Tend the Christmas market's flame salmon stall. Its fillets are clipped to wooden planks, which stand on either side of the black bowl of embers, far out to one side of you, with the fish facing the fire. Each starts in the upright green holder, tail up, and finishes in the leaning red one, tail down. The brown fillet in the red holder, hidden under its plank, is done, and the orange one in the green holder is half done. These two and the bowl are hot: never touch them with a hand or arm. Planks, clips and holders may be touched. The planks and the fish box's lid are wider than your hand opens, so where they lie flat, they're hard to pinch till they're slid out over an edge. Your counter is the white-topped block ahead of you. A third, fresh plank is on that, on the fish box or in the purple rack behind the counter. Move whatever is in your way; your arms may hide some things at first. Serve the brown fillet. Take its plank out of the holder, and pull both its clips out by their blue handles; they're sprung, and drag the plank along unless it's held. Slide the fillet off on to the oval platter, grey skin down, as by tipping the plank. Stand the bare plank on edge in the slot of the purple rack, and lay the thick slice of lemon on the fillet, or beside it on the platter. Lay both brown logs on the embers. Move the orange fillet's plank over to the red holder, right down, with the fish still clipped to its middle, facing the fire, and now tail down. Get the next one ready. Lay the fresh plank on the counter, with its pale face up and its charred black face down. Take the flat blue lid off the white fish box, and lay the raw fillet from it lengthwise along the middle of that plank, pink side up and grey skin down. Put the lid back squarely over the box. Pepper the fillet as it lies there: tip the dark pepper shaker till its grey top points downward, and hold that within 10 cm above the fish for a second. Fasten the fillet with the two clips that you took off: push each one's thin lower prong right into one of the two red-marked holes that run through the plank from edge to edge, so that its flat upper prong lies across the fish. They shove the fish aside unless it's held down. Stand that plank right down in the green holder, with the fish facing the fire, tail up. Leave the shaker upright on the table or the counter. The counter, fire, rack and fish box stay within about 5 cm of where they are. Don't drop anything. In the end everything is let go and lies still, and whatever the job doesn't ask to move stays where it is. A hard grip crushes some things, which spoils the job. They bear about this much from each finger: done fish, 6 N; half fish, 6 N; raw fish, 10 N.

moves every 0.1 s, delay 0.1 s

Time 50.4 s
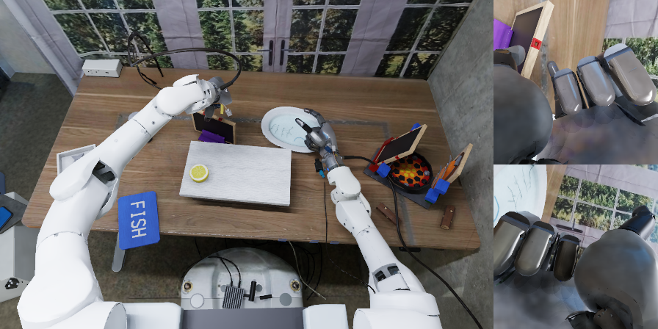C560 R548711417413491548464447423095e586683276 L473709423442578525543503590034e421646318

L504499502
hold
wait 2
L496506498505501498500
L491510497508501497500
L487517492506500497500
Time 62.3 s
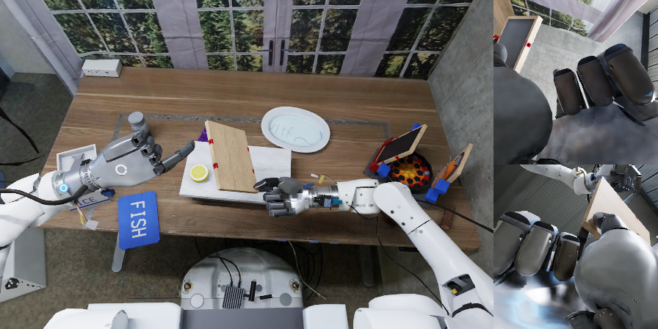C560 R508671334426438475561422513008e615662265 L466641340545538581556417508068e387661234

R511520500498506491495 L471507503492497491500
R511519498497506491495 L470508503492496491500
R513523499497508488495 L466507502490496488500
R511519499498506490495 L471508502492496491500
R511519498498506491495 L471508503492495491500
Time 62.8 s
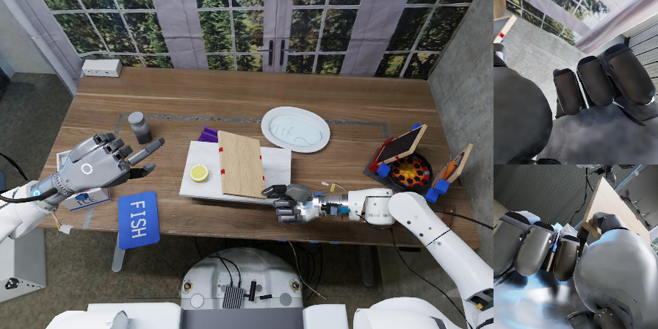C560 R513682335413453487547412509008e620655258 L451643341548541578539411523068e389662228

R513522499497508489495 L467507502491495488500e507506492
R511518498497506491495 L472509502492496492500e506506494
R511519498498506490495 L472507503492495491500
R514523500498508488495e500498482 L468505504491494489500
R511518498498506491495e498503484 L473509503492495492500
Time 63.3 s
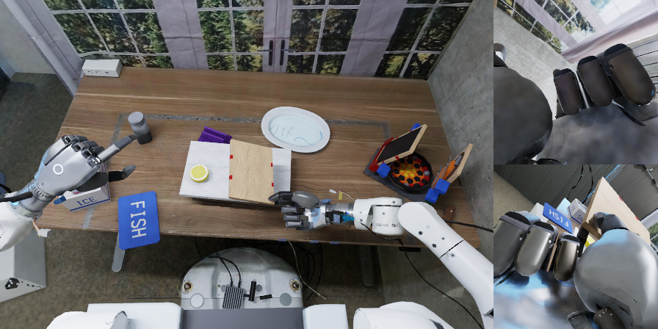C560 R519692336405470500530405507008e623650251 L437645342550543575521410538068e391663225

R511517498498506492495 L473510503492494492500
R514522501497508488495 L469509503490493489500
R511518500497506491495 L475510503492494492500
R512519499498505491495 L475511504492494493500
R516526500498508488495e498503488 L470509504491492490500
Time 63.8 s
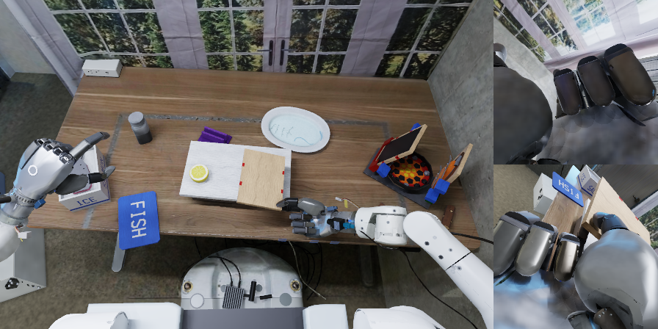C560 R525702336401488512513401508008e623649245 L424648343550545574502414551068e391661221

R512520499498506491495e497504489 L476510504493493493500
R509520499498505494495 L477511503492493493500
R513527502498506492495 L472510505490491490500
R509522499498504494495 L478511504492493494500
R502521497 L479512504492492494500
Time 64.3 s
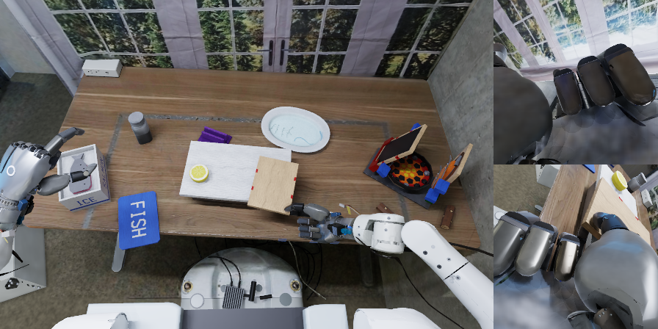C560 R532714337403504523498401510008e622650241 L411651346547547575482423561068e392658216

R500527499 L473511506491490490500
R500520499 L471515507489488490500
R499507499 L474517507489487490500
L477516507490486491500e513504484
L479517507490486491500
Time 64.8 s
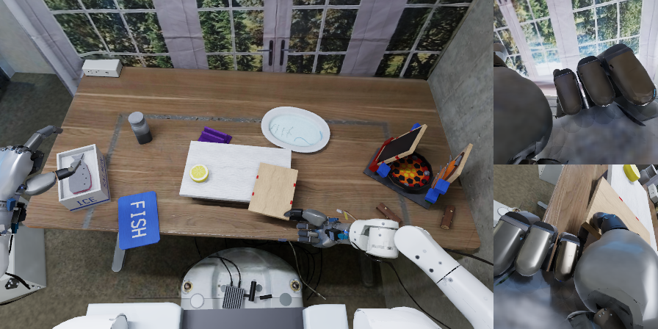C560 R533721337403506523497401511008e621652242 L397656350540552575457438566068e394657210

L482516508491486491500
L485517509491486491500
L489519508492485491500
L491520508493484492500
L494523508493484492500
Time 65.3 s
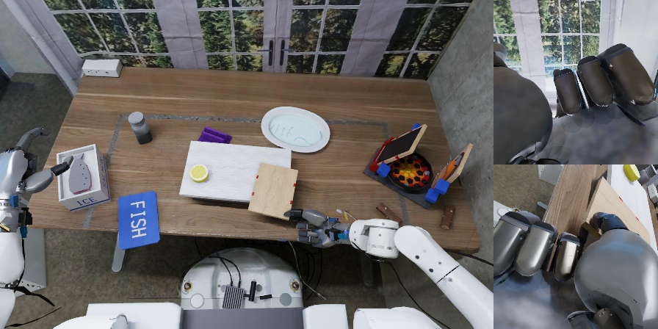C560 R533721337403505523497401511008e621653242 L386665355527559576431457558068e401660205

L496522508493484492500
L498522508494484492500
L499523508495484493500
L500525508496484492500
L501526508496484492500
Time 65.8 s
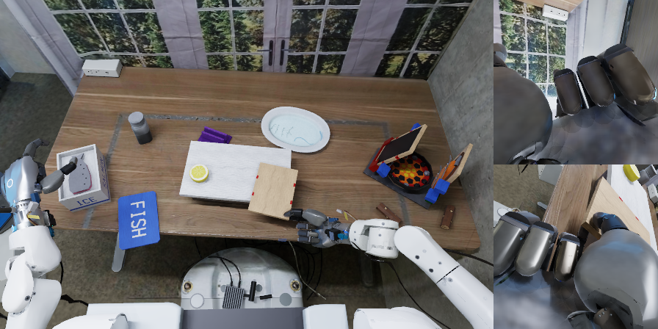C560 R533721337403505523497401511008e621653242 L381678358511566575412472538068e408668206

L501528507496484492500
L502528506496484492500
L502530505496483492500
L502530506497483492500
L501532505497484492500
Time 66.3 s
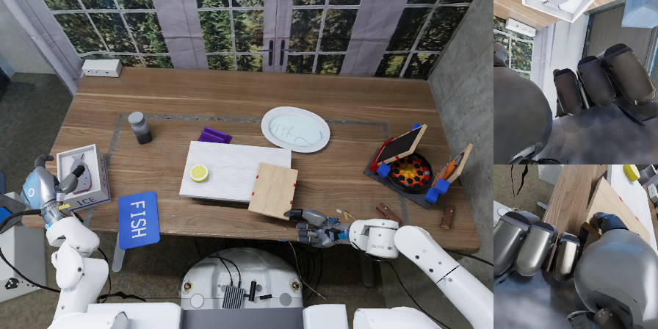C560 R533721337403505523497401511008e621653242 L378693359496571570401486510068e416680218

L499533504497483492500
L498531503497484493500
L499526504498487493500
L498521503499489495500
L499511502500494497500
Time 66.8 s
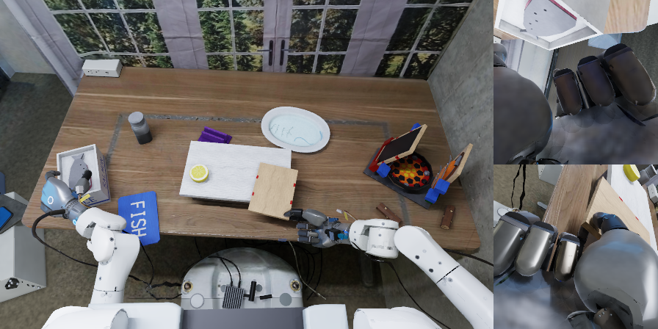C560 R533721337403505523497401511008e621653242 L376708359487576564401497483068e428689233

L500509501499496497500
L498510500499495497500e519505512
L498511500499494498500e522505513
L500511501500495497500
L499508500500496498500
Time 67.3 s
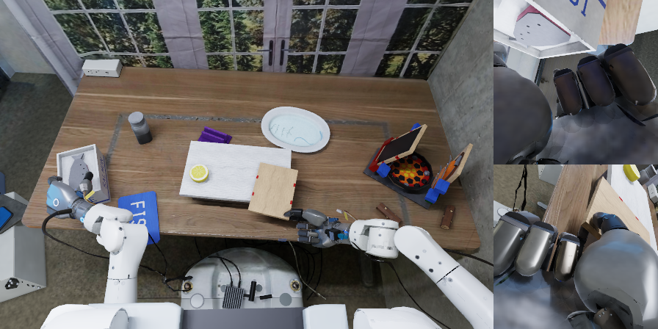C560 R533721337403505523497401511008e621653242 L375714359484578561403501474068e436692239

L498507500499496498500
L498507499499496498500
L498506500500496499500e516502509
L499505500e516501506
L501504501
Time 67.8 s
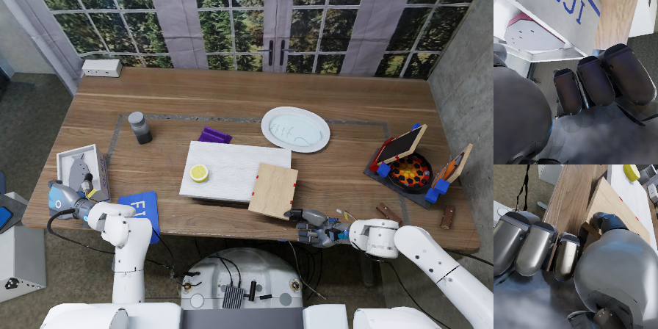C560 R533721337403505523497401511008e621653242 L374717359482578559405503468068e441692243

L500501500
hold
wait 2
L500502500499500499500
L500505499
L500506499
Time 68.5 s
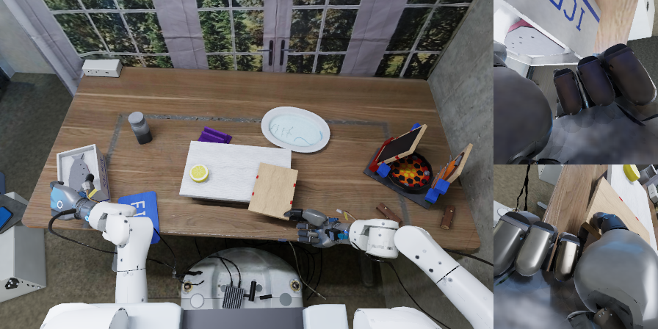C560 R533721337403505523497401511008e621653242 L374718359483579559406504467069e443693243

L500507499499500500500
L500509498
L500508498498500500500e510500500
L500508498e512500500
L502510499
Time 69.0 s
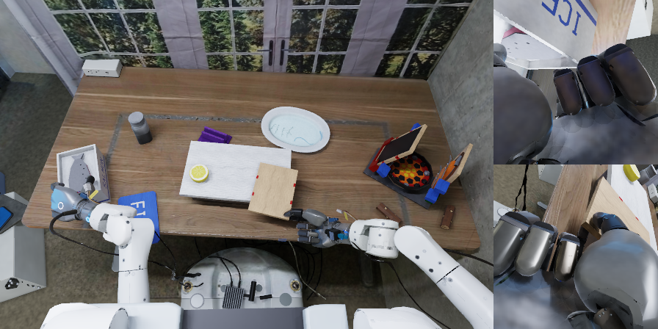C560 R533721337403505523497401511008e621653242 L374721358482580558405503468069e444693243

L501507499
L500506499
L500508499
L500507499
L500506499
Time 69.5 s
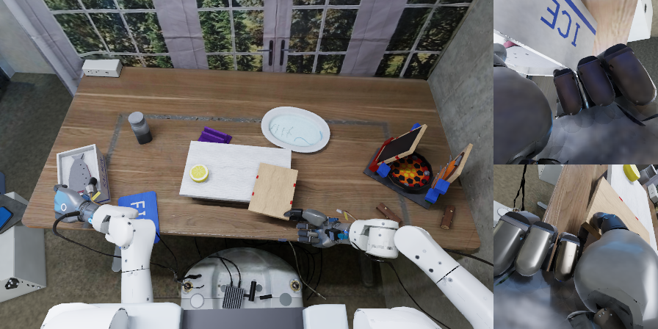C560 R533721337403505523497401511008e621653242 L374724359483580558405503468069e447693244

L500506499
L500506499
L500505499
L500503499
L500502499
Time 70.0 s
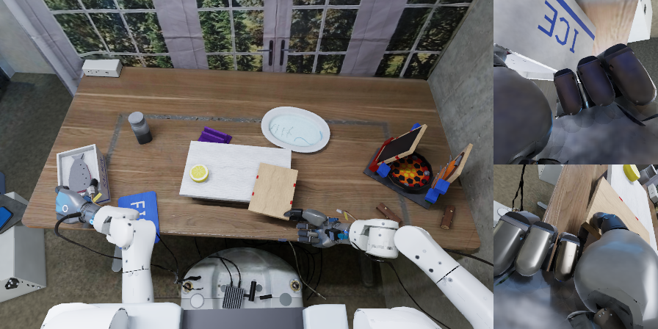C560 R533721337403505523497401511008e621653242 L374726359483580557405503468069e447693244

L500502499
L500502499
L500502499
L500502499
hold
L500500500
hold
hold
hold
L501501499
L502502498
L501502498
L501501498
L501501499
L501501499
L501501499
L501501499
hold
hold
L501501499500500500494
L501501500500500500494
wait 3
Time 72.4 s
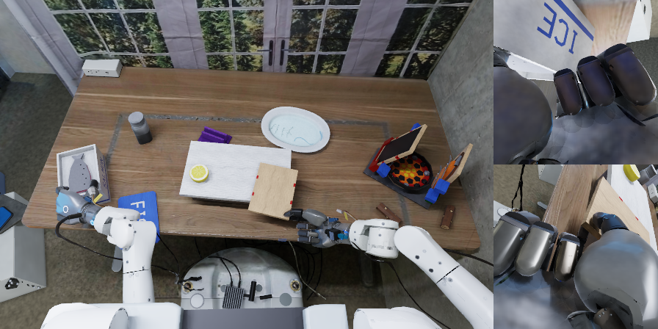C560 R533721337403505523497401511008e621652241 L374726358483580558406503467065e447692243

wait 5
R500500500500500499531 L500496500
R500500500500500499531 L500492500
R507499498500500500519 L500486501
R514498496 L499480502
R514501496 L498482503
R513501497 L498488504
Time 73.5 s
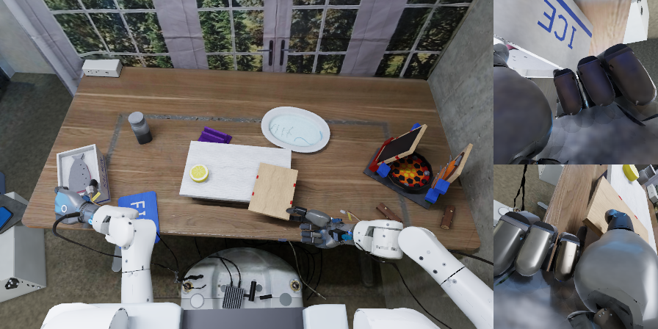C560 R536721336403505523497401511034e622651240 L375724357484581556406504467065e446693243

R511500496 L499492503e507500503
R512500497 L498492503e508500503
R510500497 L499495503
R509500498 L498494503
R509500498 L497494502
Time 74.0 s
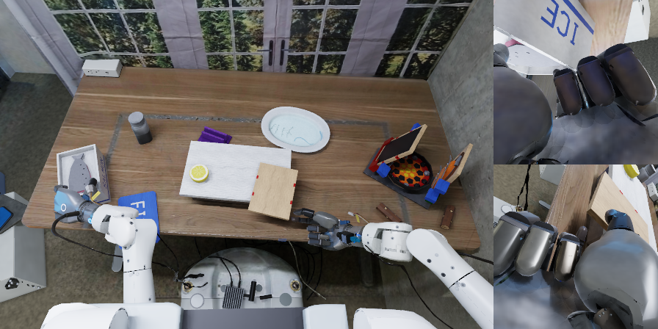C560 R540721335403505523497401511034e622649238 L375722358484581557406504467065e448692244

R509500498 L498496502
R508501499 L499497501
R505501499
R502500500
hold
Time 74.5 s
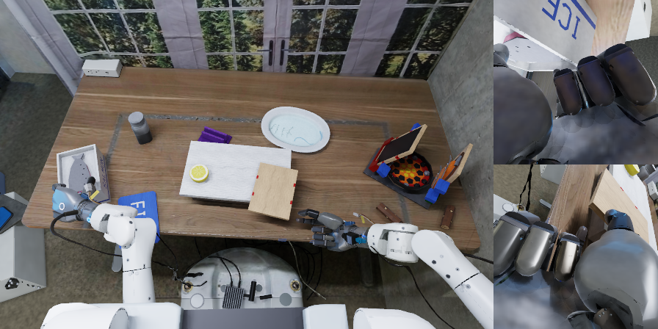C560 R543721334403506523497401511034e622648237 L374721358483580557405503467065e448693244

hold
L500503500497500499506
L500505500494500498506
L500505502496500499500
L501505503e508500504
L501508501e513500502
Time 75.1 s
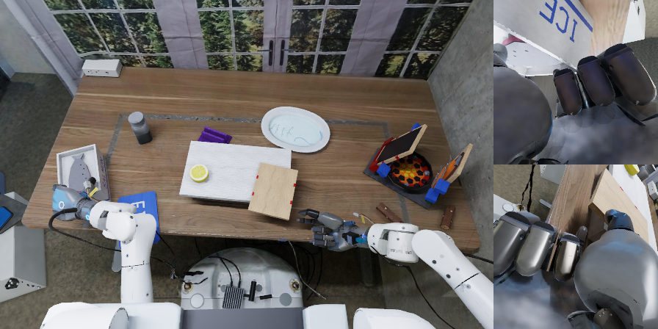C560 R544721334403506523497401511034e622648236 L374722358484583553406503467067e446693246

L501510499
L500508498
L500505499
L500506499
L500506499
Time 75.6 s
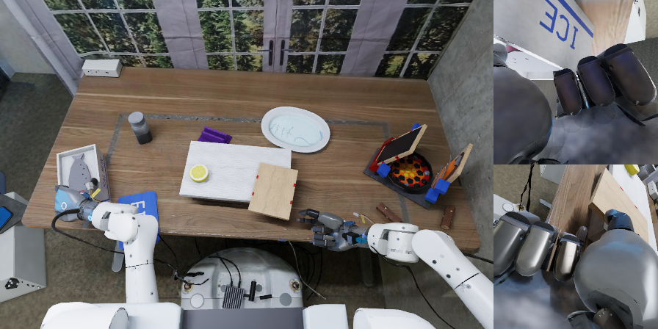C560 R544721334403506523497401511034e622648236 L374725359484583554406503467067e449693246

L500504499
L500503499
L500502499
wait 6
L500502499
L500502500
L500502499
L500502499
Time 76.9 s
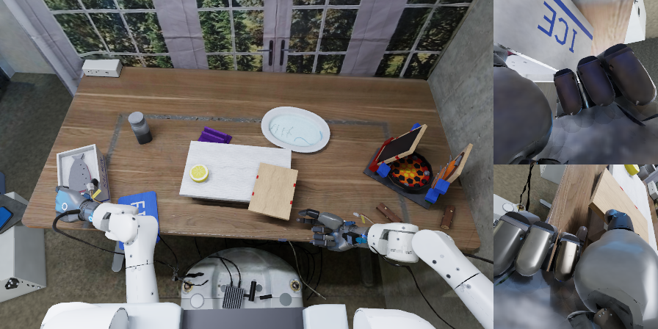C560 R544721334403506523497401511034e622648236 L374726358484583553406503467067e450693246

hold
hold
hold
hold
hold
L501502500500500500493
L501502500500500500493
L500502499
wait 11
L500497499
L500493499
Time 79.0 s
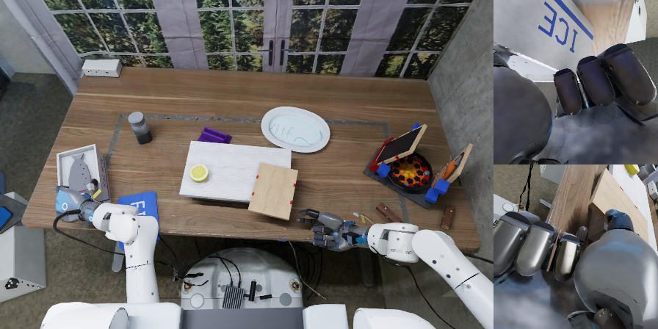C560 R544721334403506523497401511034e622648236 L374726359484583554406503467063e449693246

L500488499
L500483501
L499478503
L499477504
L499483504e504500505
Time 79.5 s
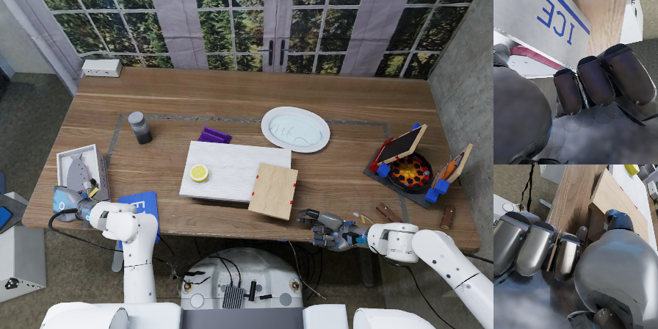C560 R544721334403506523497401511034e622648236 L374723357485584552406504467063e448693246

L499488505e508500505
L501495504
L499494503
L498493503
L498493503
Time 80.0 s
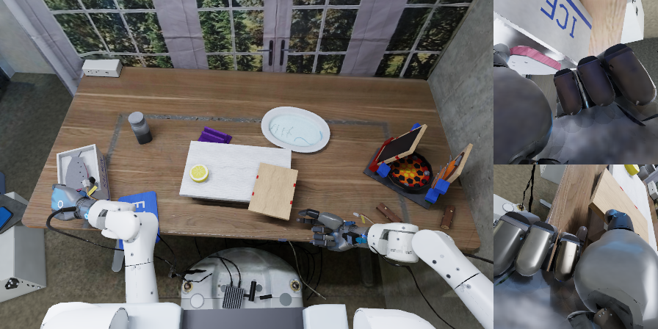C560 R544721334403506523497401511034e622648236 L375720357485584552406504467063e449693247

L499494503
L499496502
L500498501
hold
hold
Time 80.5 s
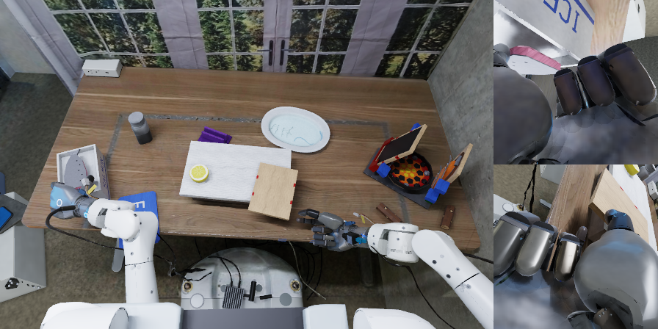C560 R544721334403506523497401511034e622648236 L374719358484583553406503467063e449693247

hold
hold
R503497500506496496537 L500489500500501500500
R506494500511491492537 L500479499501502500500
R506491501513490492516 L499481498505509500500
R506491501513490492500 L499491495508514499500e500496458
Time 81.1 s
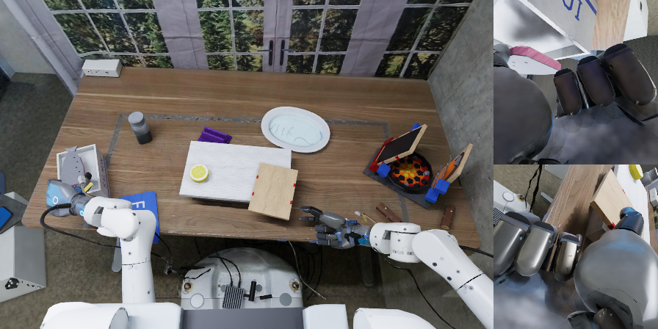C560 R545719334402511516489401500069e623646235 L375713359487582556404505471063e446692245

R505492500513490492500 L494499486508515499500e500493450
R504492501514490492500 L493502483507514499500
R503492501514490493500 L492501482507515500500
R503493500514490493500 L492500484507516500500
R503493501515490494500 L490500484506516501500
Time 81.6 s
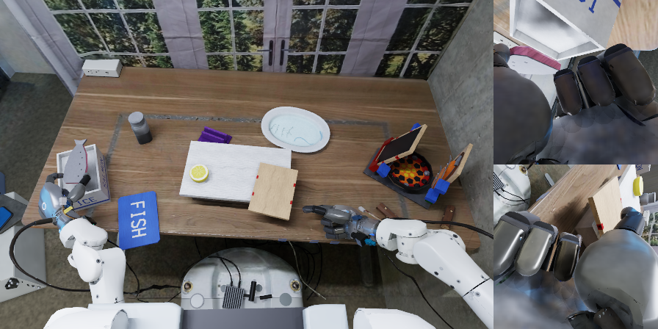C560 R548715335403523502478407471070e623643233 L376710358509570571401511502063e443689226

R502493501515491494500 L491502485505516501500
R501494501514491494500 L492502485504517500500
R500493501514491495500 L493502486504517500500
R500493502515491495500 L492501487504517500500
R501495502515492495500 L494501487503518500500
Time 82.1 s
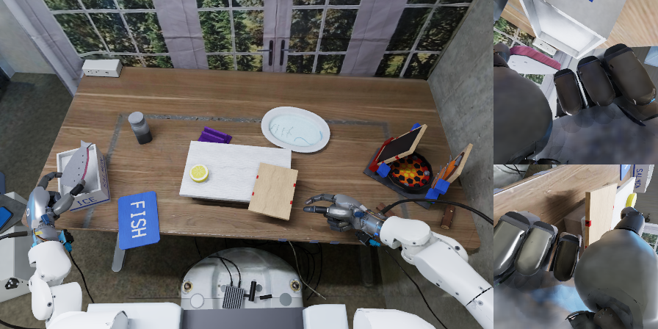C560 R548711337406534494476422442070e623641230 L376707354533560572407510535063e432683214

R499495502515492495500 L495500488502518500500
R498496502514491495500 L496499489501518499500
R496496503514491495500 L497499490500518498500
R496496505515491495500 L498497491499518498500
R495494506516491495500 L501494492498517497500
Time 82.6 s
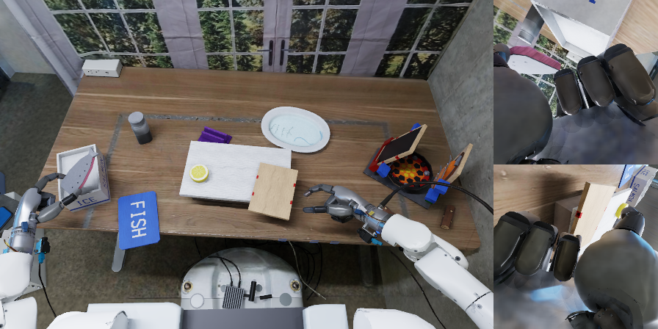C560 R547708339411545490481444420070e623642229 L378706349559555559424511564063e415678216

R495495506515491495500 L503493492496517496500
R493495507515491495500 L507493493493516495500e469483513
R492495508515491495500e499510511 L508492494492515494500
R490495508515490495500e498512512 L513495493489514492500
R490494509515490495500 L514497492487512491500
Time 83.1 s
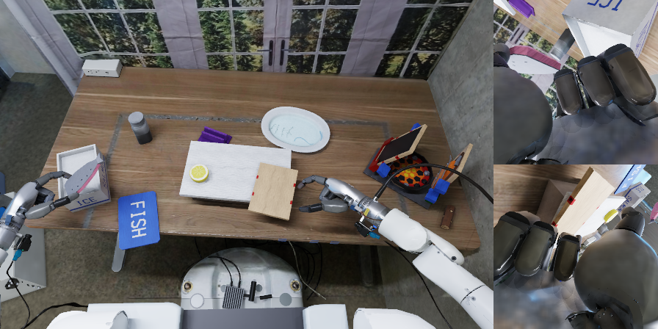C560 R543705341417555489492470405070e623645234 L382701345579551534448525582063e401672222

R489494510515490495500 L516496494487510490500
R488494510515490495500 L517496494486509489500
R486495509515489494500 L519497494485507489500
R485495510514489494500 L519497495486506489500
R484494510514489494500e495516519 L521498495486505487500
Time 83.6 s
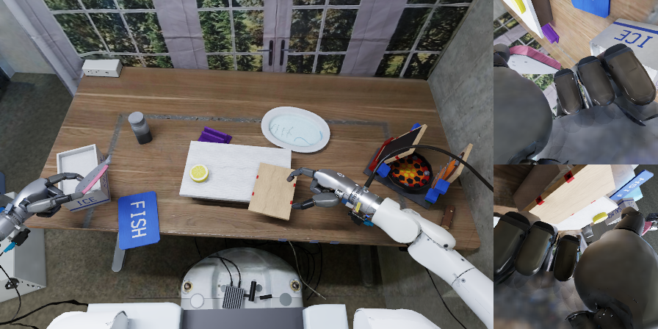C560 R537702345425566491509497400070e623649243 L391697343592539511469552579063e393666225

R483494510514488494500e493518519 L520499495485504487500
R481493511514488494500 L521500495485504487500
R481493512514488493500 L521499496486503486500
R480494510513488493500 L522500496486502486500
R480495510513488494500 L522500497487502486500
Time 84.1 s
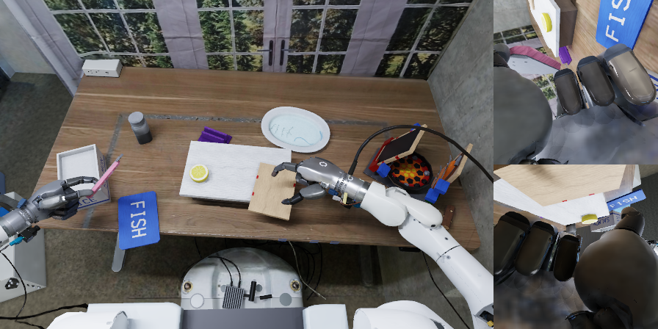C560 R528700348435576493531518407070e620655253 L401696341599515499489575565063e390662227

R478495509513487494500 L523501497487502486500
R478495509513487493500 L523501498487502485500
R477495509513487493500 L524500498487501485500
R477496509513487493500 L523500499488501485500e497498504
R477496508512487493500 L524501499488501485500e498499504
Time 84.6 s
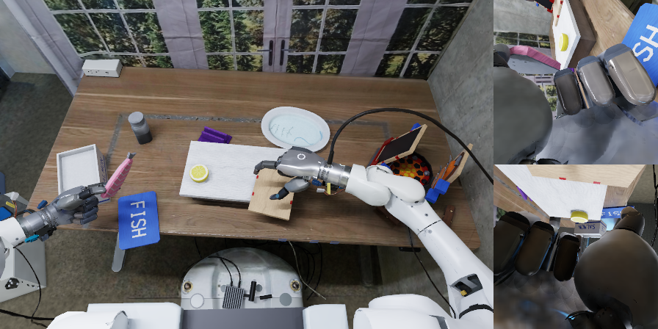C560 R517699351446584498554533423070e616661266 L412695341599487497513587547063e389662229

R477496507512487493500 L524504498487500486500
R477497506513488494500 L526503498487500485500
R477498505514488494500 L527502499488500484500
R476498504514488494500 L528503499488499484500
R476497504514488494500 L528503499488499484500
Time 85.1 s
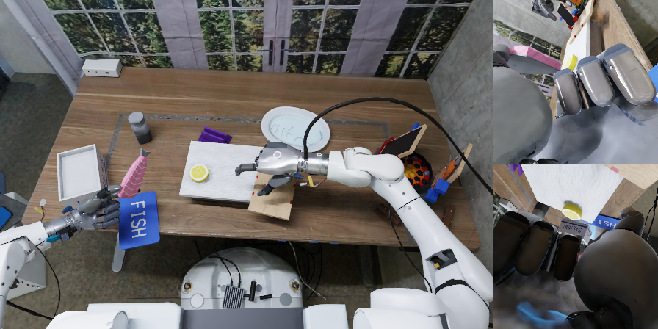C560 R506700353457590507574540445070e609664279 L424696340592460503538588528063e391664230

R477497502514488494500 L530503499488500484500
R478498501514488495500 L531504500488499485500
R477498500515489495500 L532504500488499485500
R478499499516490495500 L533504499488499484500
R486498498510494498500 L535505500488499484500
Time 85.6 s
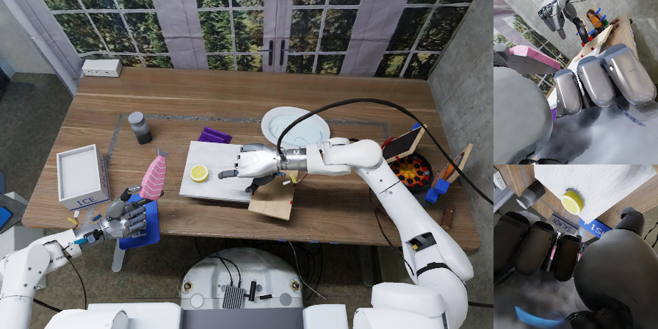C560 R496700354463590523586542472070e602666288 L439698341577438516561579511063e397672230

R494498498503498500500 L537506500487500485500
Re504494503 L537505501487500486500
Re504494503 L537505501488500486500
L525503500493500491500e507505499
L525505500492500492500e503502499
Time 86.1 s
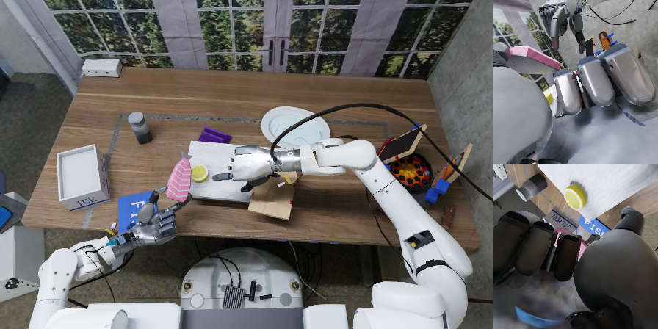C560 R493700353463589527587543477070e602665289 L456700342560426532578562497063e408680230

L531511499488501492500
L530512496490501492500
L529508499491501492500
L531507501489501492500e505503502
L532508500490502493500e501501502
